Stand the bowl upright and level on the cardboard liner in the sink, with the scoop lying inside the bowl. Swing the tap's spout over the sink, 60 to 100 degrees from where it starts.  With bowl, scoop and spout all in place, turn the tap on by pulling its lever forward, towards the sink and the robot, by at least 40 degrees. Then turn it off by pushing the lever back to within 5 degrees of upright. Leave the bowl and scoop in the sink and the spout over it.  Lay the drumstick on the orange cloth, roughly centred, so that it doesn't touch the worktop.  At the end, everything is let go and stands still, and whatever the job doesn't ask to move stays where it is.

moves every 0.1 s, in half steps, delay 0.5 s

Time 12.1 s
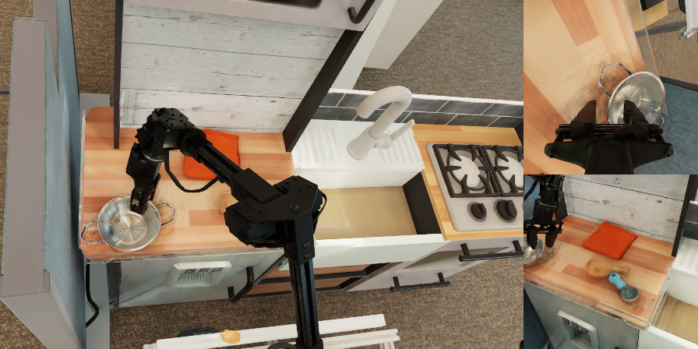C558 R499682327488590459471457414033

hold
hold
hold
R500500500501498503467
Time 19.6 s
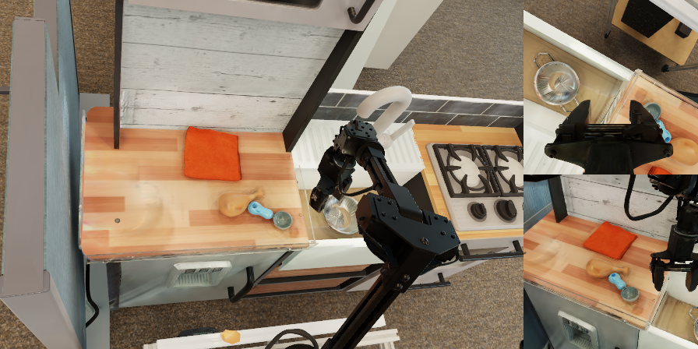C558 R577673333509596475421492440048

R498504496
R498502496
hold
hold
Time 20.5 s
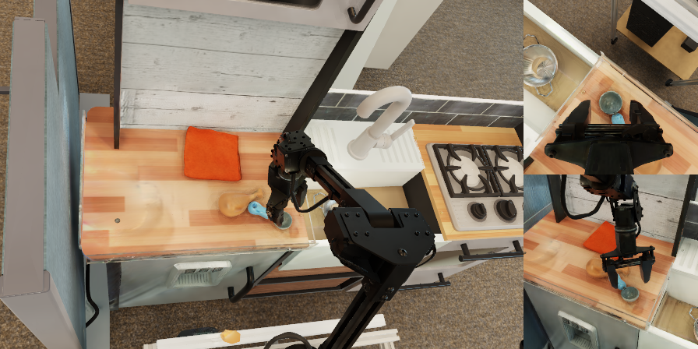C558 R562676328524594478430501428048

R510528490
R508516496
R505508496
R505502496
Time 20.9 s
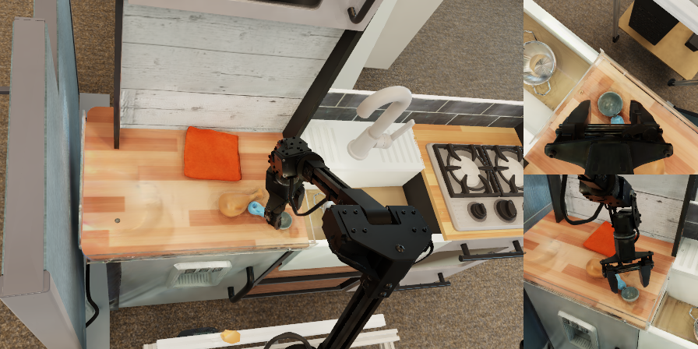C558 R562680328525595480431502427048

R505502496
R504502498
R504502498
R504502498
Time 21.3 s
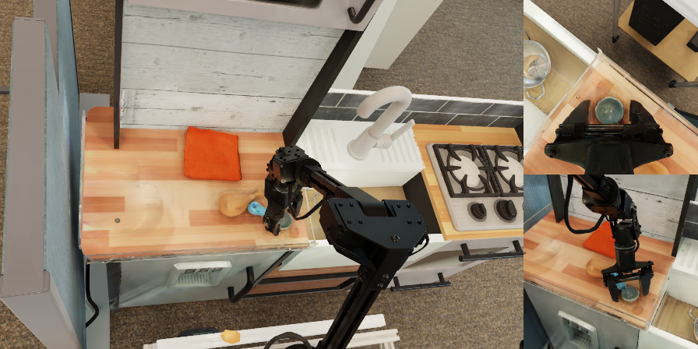C558 R563684327525595479431502427048

hold
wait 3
R500500500500498500460
R500500500500498500460
R500500500500500500465
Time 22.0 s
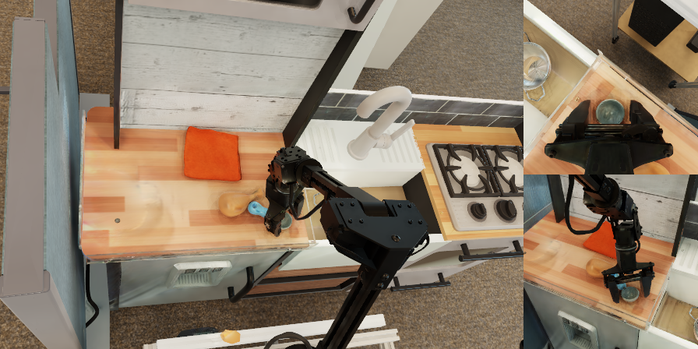C558 R563684327525594478431501428048

R500500500500500500466
R500500500500500500466
hold
hold
hold
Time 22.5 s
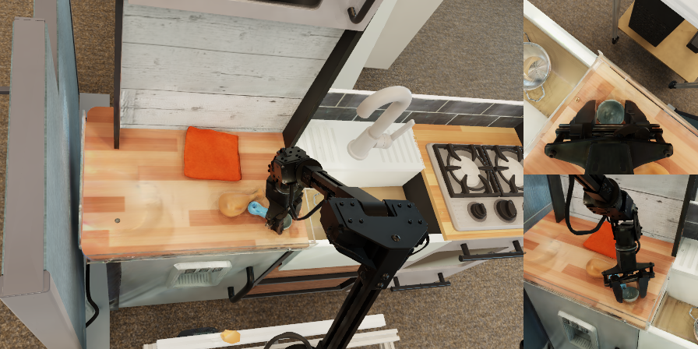C558 R564684326525594478431502428035

hold
R496482502
R491464506502500501490
R500448507503506502490
R510438507505512503490
R535446520511528508490
R562460523512544511490
R597476529515562513490
R617484535519572515490
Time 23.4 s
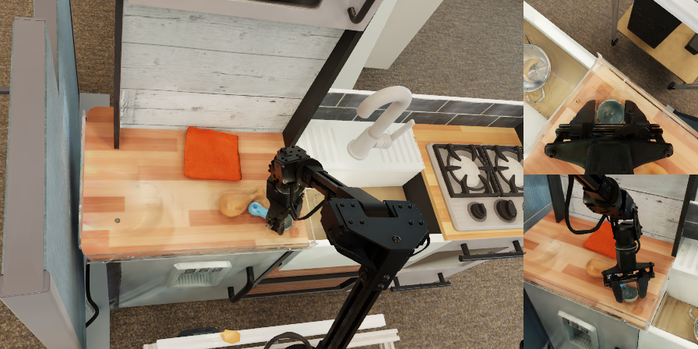C558 R564683326526594477431501428035

R625508533520574514490
R620530530517574514490
R601562524514564515490
R584584522514554512490
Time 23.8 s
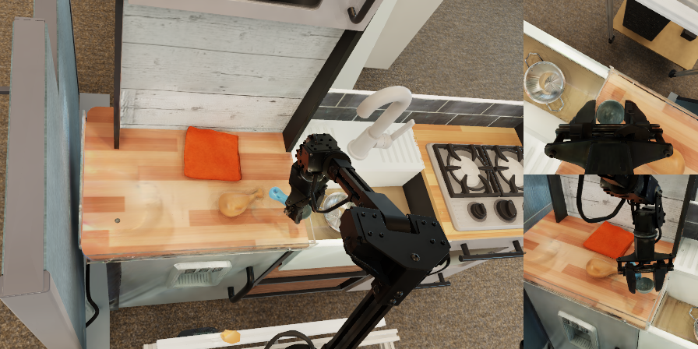C558 R572675329517596479418502444035

R558602511508544510490
R540610509506534509490
R524592504504522508490
R515572503502516504490
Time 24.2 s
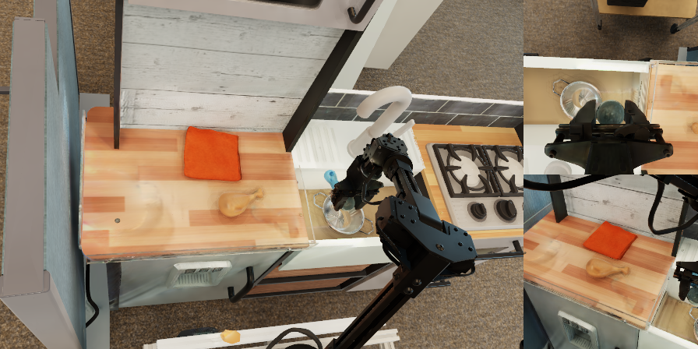C558 R590675335501599486402499482035

R508546506503510502490
R502530508
R500520507
R500514507
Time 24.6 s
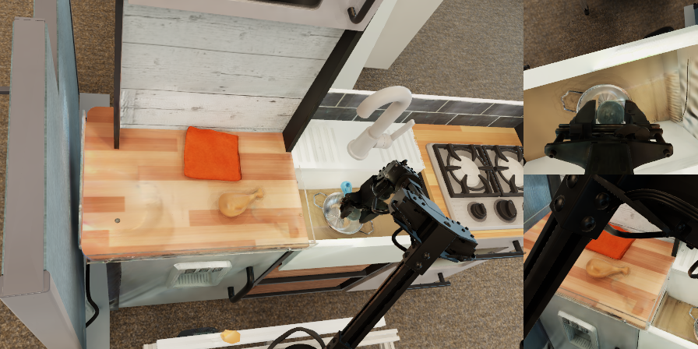C558 R603697338492600496401493513035

R498510506
R501502506
R498500506
R498500506
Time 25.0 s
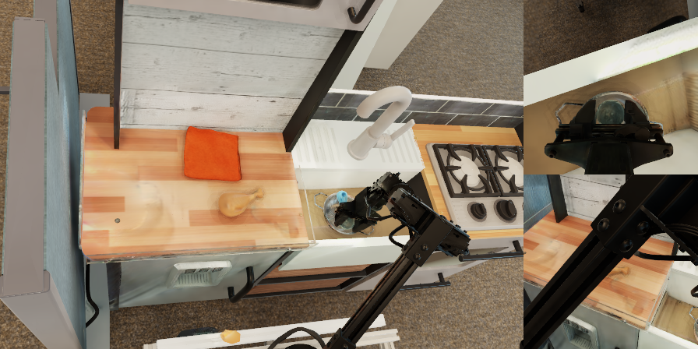C558 R605706338491600497402492518035

R501500506
R498500506
R499498504
R501498503
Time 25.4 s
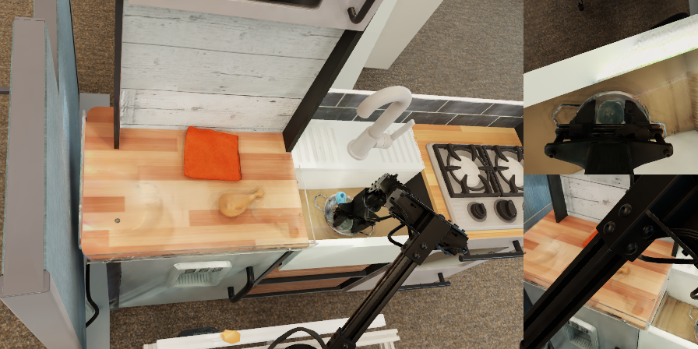C558 R605707338491600497402492518035

hold
hold
R501498503500500500515
R502498501500500500515
R499482497497498501513
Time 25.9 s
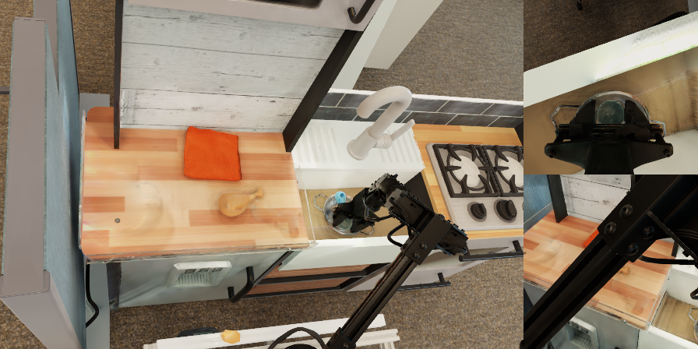C558 R605708339490600497402491519035

R500468493
R488438506506502495500
R481412521517506490500
R470388533531514480500
R461374541543520474500
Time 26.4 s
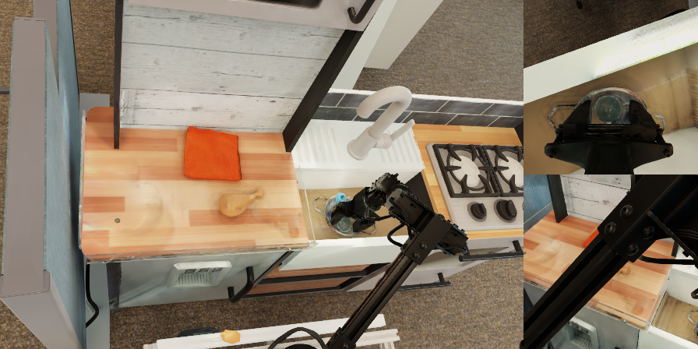C558 R605707339491600498402491519047

R444366546547520471500
R440364548549520471500
R439376545547516471500
R439388543543512474500
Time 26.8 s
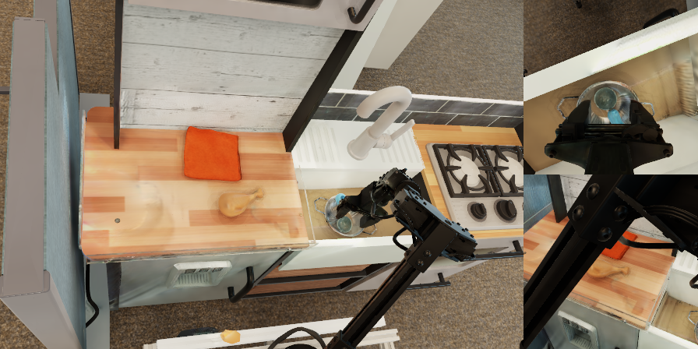C558 R604697340495600505403494525048

R444400539536510476500
R446408536532510478500
R454424538528510481500
R464436541524508483500
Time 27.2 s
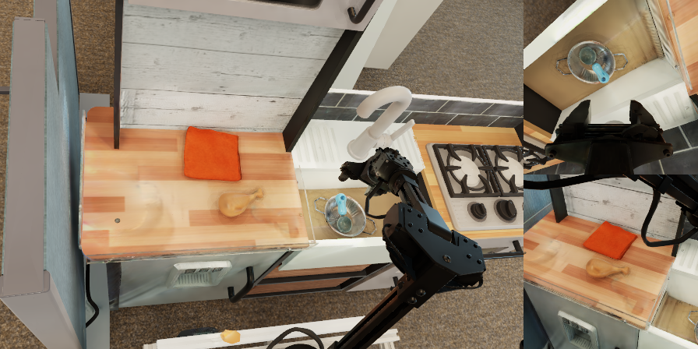C558 R596674349518592535411500545048

R494454544514506488500
R520468548507504493500
R529482535503502495500
R527498517
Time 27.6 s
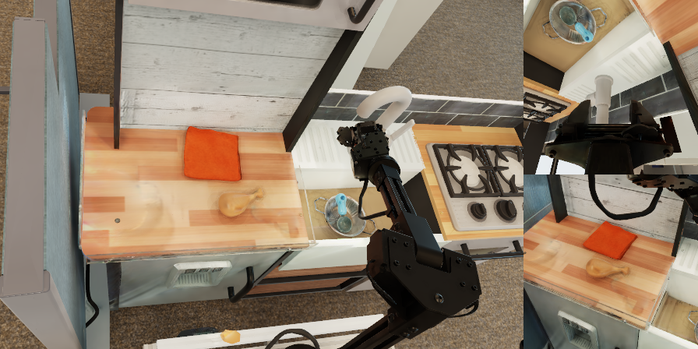C558 R588656357537577553418500558048

R529502486
R532500461
R534496451500500500500
R537494447
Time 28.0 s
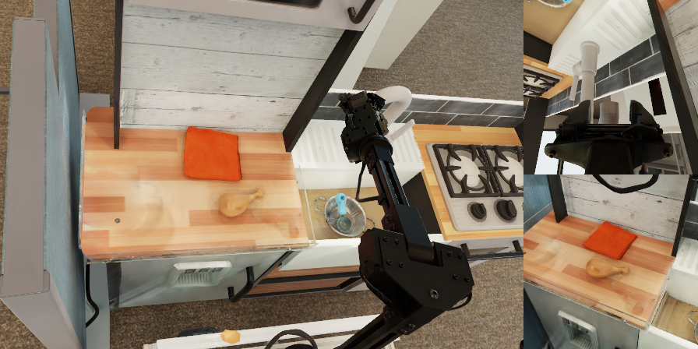C558 R587645367544566561420498559048

R540490457503492499500
R537490467503482499500
R533492477503482499500
R531492480501482498500
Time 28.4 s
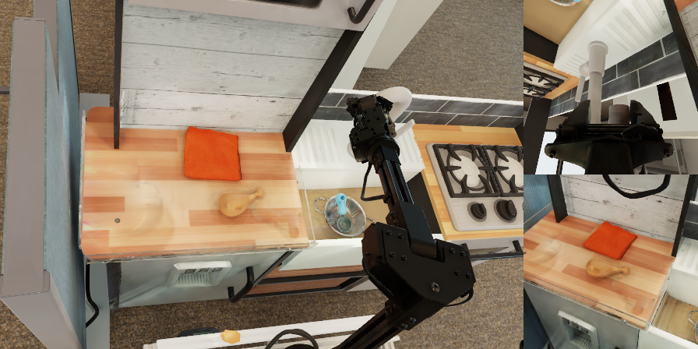C558 R591647365544568559419500559048

R525496485500482500500
R525496488500484500500
R525498488500482500500
R528498488501482503500
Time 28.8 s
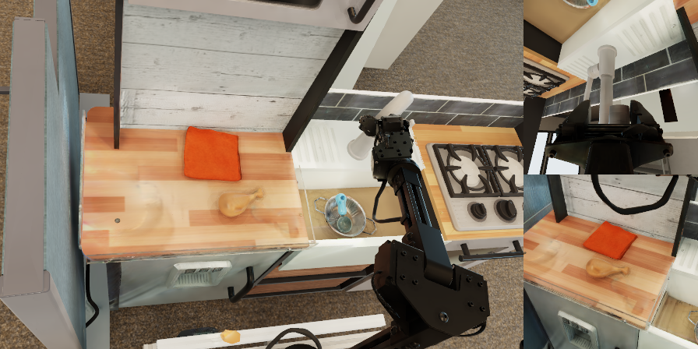C558 R596647359536568564413500549049

R539500486499484502500
R549500485499484502500
R546500490499492502500
R540504491
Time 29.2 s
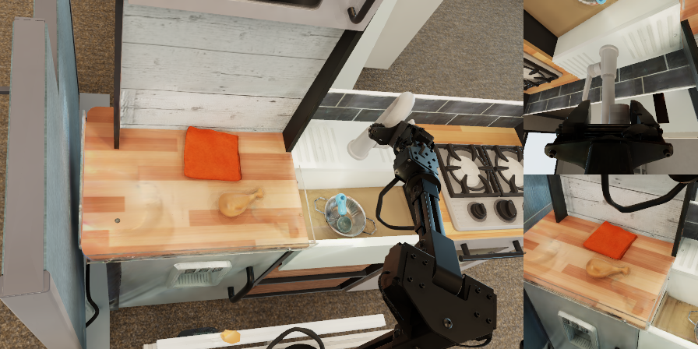C558 R600647357525567569406500534049

R521504495
R505504496
hold
R498504499
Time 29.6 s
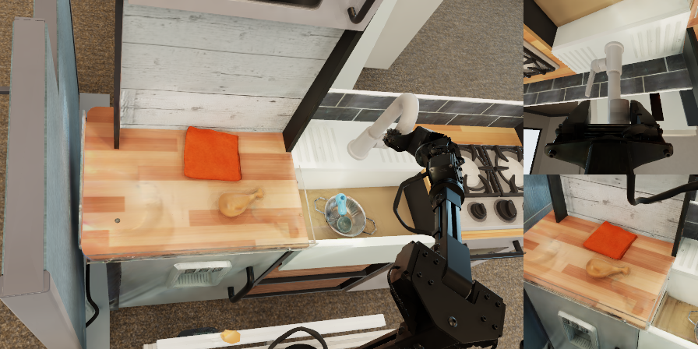C558 R607646355517567573402501522049

R497504498
R497504498
hold
hold
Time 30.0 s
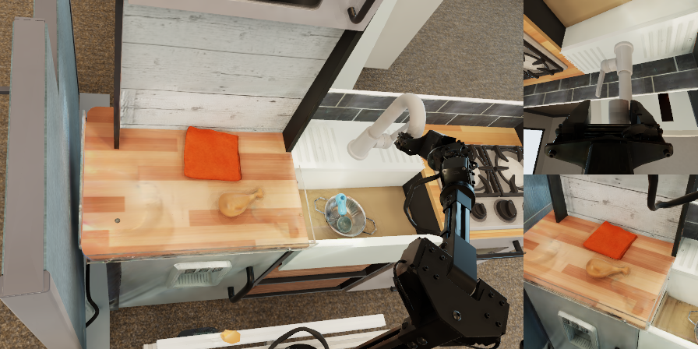C558 R611646355518567572403501523049

hold
hold
R495504494502498501500
R488508486
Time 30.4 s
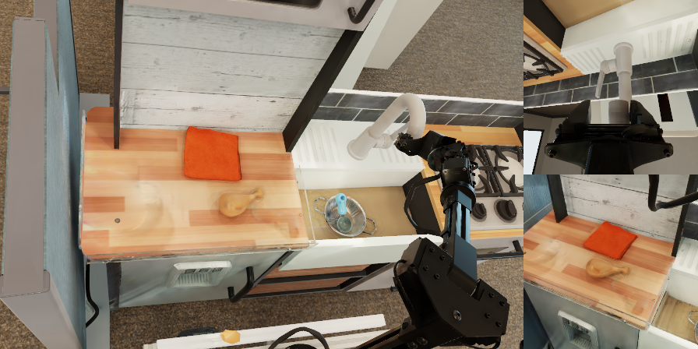C558 R611646355517567572403501522049

R485538473498496499500
R485564465497494498500
R502562477
R516552491500502500500
R535550517503504502500
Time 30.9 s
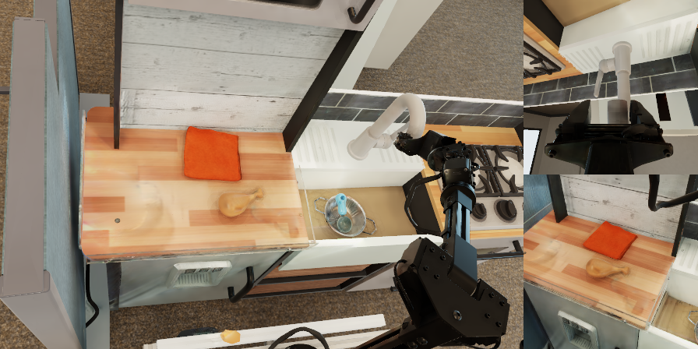C558 R610647354515567573402500521049

R551552535503506507500
R562546551501506506500
R563538556502504504500
R545518558502486508500
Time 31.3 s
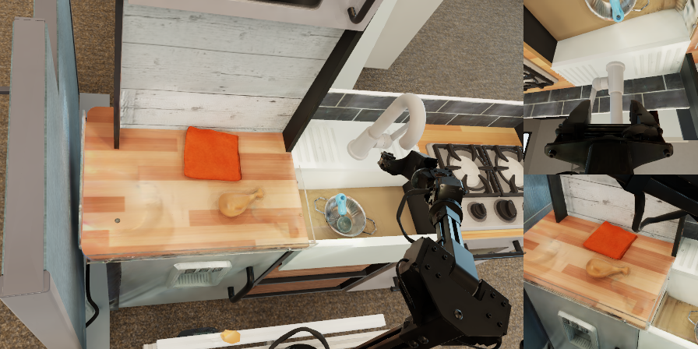C558 R607656351511567574401500515049

R529502559500470510500
R518484559501464506500
R507482553501460506500
R495498550499470504500
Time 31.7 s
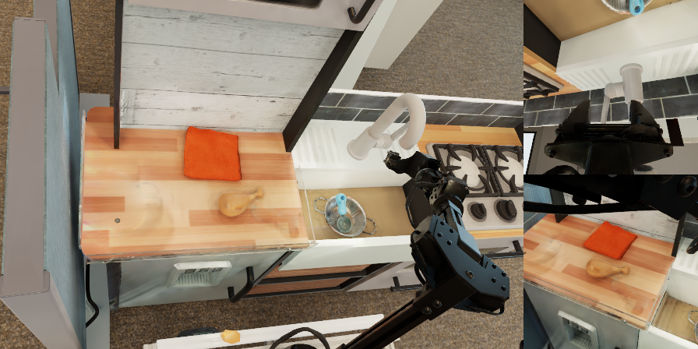C558 R618664359512565575402497518049

R490516546497482501500
R485528536497490501500
R490526525
R487516515
